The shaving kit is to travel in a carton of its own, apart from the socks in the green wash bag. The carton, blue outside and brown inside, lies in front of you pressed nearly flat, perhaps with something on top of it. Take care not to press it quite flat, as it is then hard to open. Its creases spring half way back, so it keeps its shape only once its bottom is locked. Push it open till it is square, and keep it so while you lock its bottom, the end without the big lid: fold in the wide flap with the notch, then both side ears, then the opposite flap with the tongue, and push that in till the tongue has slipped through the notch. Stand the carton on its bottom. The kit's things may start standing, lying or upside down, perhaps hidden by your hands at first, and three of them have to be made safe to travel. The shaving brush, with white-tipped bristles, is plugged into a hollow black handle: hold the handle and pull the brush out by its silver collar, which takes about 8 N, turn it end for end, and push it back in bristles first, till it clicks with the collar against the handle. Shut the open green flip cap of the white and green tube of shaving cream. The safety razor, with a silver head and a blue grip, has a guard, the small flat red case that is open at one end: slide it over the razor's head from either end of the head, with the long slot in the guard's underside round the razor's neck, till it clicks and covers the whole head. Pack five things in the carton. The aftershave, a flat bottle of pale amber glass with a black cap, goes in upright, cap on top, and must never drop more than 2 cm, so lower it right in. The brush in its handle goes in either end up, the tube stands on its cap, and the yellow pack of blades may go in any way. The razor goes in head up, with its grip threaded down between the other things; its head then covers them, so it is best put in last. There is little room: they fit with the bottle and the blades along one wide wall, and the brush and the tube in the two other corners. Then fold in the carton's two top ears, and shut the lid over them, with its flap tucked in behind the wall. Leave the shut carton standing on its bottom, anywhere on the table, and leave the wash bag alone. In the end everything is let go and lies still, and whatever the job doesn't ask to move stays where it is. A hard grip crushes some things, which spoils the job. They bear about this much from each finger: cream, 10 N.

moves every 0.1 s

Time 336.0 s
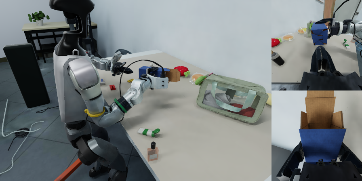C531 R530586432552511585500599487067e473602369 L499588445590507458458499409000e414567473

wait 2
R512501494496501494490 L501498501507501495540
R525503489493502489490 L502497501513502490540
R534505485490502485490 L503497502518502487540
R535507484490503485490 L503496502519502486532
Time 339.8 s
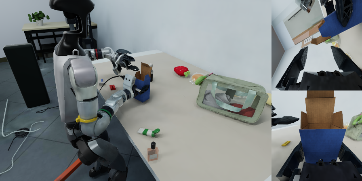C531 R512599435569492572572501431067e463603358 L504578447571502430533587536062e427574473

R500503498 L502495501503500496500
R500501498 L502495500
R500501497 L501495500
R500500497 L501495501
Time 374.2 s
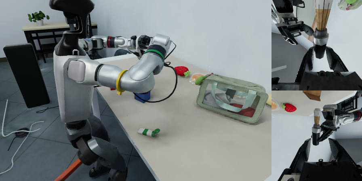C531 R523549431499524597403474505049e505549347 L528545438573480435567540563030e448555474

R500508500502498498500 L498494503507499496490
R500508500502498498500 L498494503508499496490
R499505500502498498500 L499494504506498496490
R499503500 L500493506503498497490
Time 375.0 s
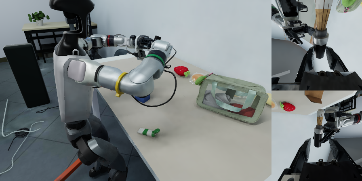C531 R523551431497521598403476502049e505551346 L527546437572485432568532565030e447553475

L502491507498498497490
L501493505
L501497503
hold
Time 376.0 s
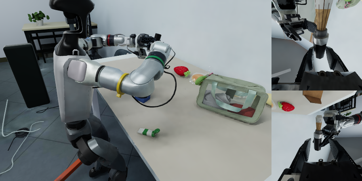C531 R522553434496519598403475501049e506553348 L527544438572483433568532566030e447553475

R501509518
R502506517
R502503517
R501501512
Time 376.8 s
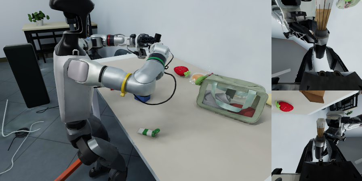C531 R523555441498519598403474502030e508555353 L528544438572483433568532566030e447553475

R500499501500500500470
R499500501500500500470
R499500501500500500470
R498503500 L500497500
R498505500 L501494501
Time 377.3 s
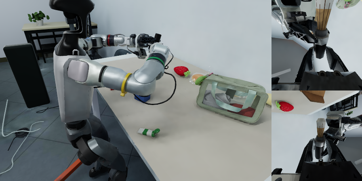C531 R523556441498519598403475503030e508555353 L528544439573483433568532566030e447553475

R497509499 L502491501
R496512498 L502487502
R496512498 L502487502
R495514498497498501490 L502484503
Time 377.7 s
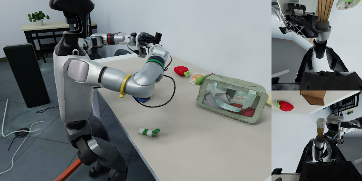C531 R522558441498518598403475503030e508557352 L528541439572484433568533566030e448552474

R497513498 L502485503
R497508498 L502492502
R497508498 L502492502
R497507498 L502492502
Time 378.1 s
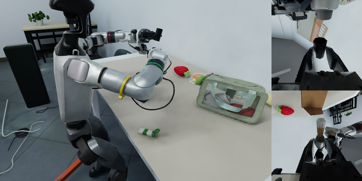C531 R521562440497520598403474502030e507558352 L529538440572483433568532566030e449551474

R499504498 L502495501
L501498500
R500500499501505522490
R500500499500509544490
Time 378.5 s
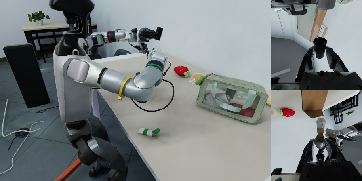C531 R522563440499520598407464506030e507559351 L529537440573483433568532566030e449550474

R498499500501511561490
R497497500501511565490
R497497500501511566490
R497495499502511567490
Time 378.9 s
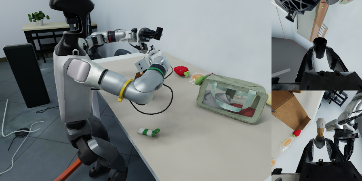C531 R521563440500520598457411518030e507562352 L529537440572483433568532566030e449550474

R498494500502512567490
R498495500502512567490
R496495500502512566490
R497497500501512566490
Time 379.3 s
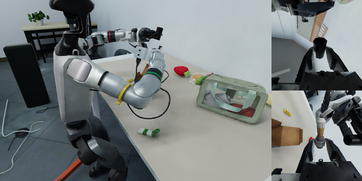C531 R522561440501519598534408518030e506566352 L529537440572483433568532566030e449550474

R498498500501512566490e498512504
R497499500501511567490e499512508
R498500499500511566490
R498500498499511565490
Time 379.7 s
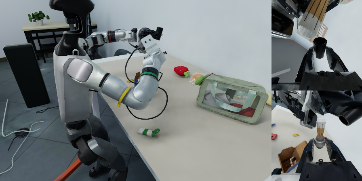C531 R523561440501520598591460507030e506569355 L529537440572483433568532566030e449550474

R497501499499511565490
R496499499499511565490
R496500498499506543490
R495500498500501521490
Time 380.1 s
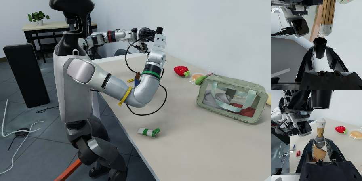C531 R523562440501521598597522495030e506571360 L529537440572483433568532566030e449550474

R497499498500500504490
R497499500
R497500500
R496499501
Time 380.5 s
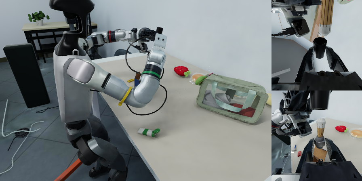C531 R523561440501521598597524494030e506571360 L529537440572483433568532566030e449550474

R497500500
hold
hold
hold
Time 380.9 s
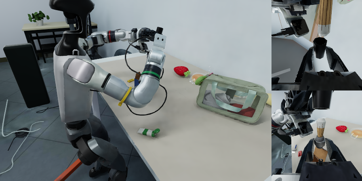C531 R523561440500521598597524495030e506571359 L529537440572483433568532566030e449550474

hold
R500497499502500500490
R500495498503501500490
R501490499503501499490
R502486500
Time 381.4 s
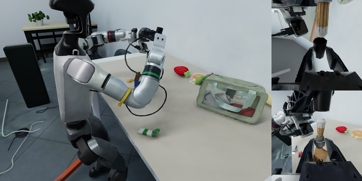C531 R522560440500519598597524495030e506571359 L529537440572483433568532566030e449550474

R504484502
R505484502
R505485502
R505485502
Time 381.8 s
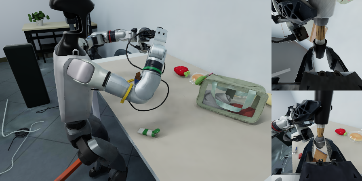C531 R524554440501518598597523495030e508568361 L529537440572483433568532566030e449550474

R505483503
R505483503
R504485503
R503488503
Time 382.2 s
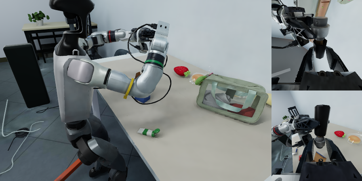C531 R526548441502518598597523494030e509563363 L529537440572483433568532566030e449550474

R502490503
R502491503
R502490503
R502489502
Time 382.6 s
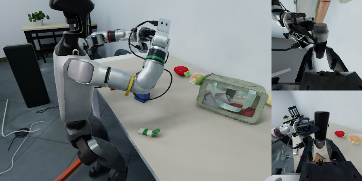C531 R526546442500520598597524495030e510560365 L529536440572482433568531566030e449550474

R502491502
R502492501
R502493501 L500502500
R502493501
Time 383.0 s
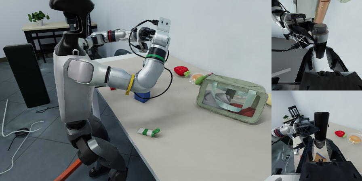C531 R526546442500521598597525495030e510560365 L529536440572482434568531566030e449550474

R502493501
R502493501
R502493501
R501495500
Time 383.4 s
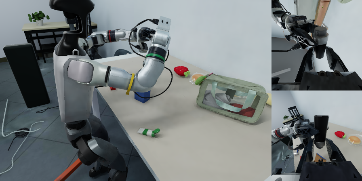C531 R526545442500520598597524495030e510559365 L529536440572482433569532566030e449550474

R501497500
R500498500
hold
R500498500
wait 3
R500497500
R500497500
R501496501
R501496501
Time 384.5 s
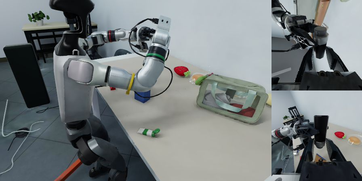C531 R526544442501519598597524495030e510559366 L529535440572481433569531566030e449550474

R501497500
R501498500 L500503500
L500503500
L500502500
R501498500 L500502500
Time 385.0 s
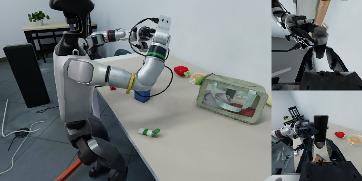C531 R526544442500520598597524495030e510558366 L529535440572481434569531566030e449550474

R501498500 L500502500
hold
hold
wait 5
R500499500501500500520 L501507501508501501490
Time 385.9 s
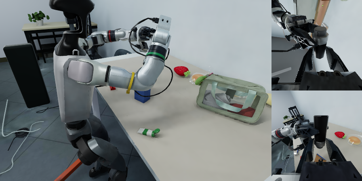C531 R526544443500519598597524495031e510558366 L529535440572482433569531566030e449549474

R500499500501500500520 L502513502516503500490
R499500500500500500517 L503518504523504500490
R494502501500497501500 L503519502524505500490
R493502487500496501500 L502519499523506501490
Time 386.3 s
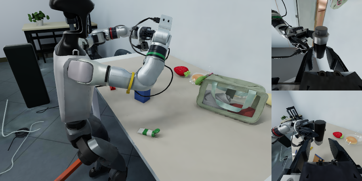C531 R528542442503517599597522493048e510558365 L530542442570500429571516569030e451547473

R494501472500496499500 L502519498522506501490
R497514469494498501500 L502501500515504495490
R501522481491496495500 L502497502517504493490
R503525492489493489500 L502499501519505493490
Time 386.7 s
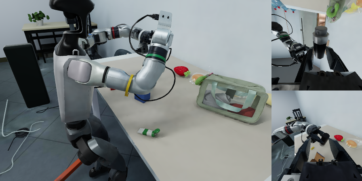C531 R525538434496514599599516501049e509557359 L530550442565518427574505567030e454545471

R511530497487494483500 L503501501523506494490
R513531500486494482500 L503502502523506494490
R515531501486495483500 L503503503524506494490
R516531501487495483500 L503503503524506494490
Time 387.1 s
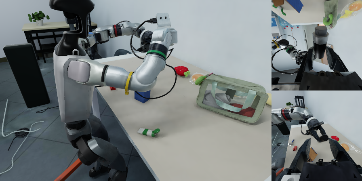C531 R526542435490524597599492512049e509554358 L531555444561537430578487562030e457542468

R517531501487496483500 L503503502524507494490
R518530501488496482500 L503504502524507494490e507483489
R514525500490499489500 L502499500517506495490e504484491
R513523500491499491500 L502500501515505496490
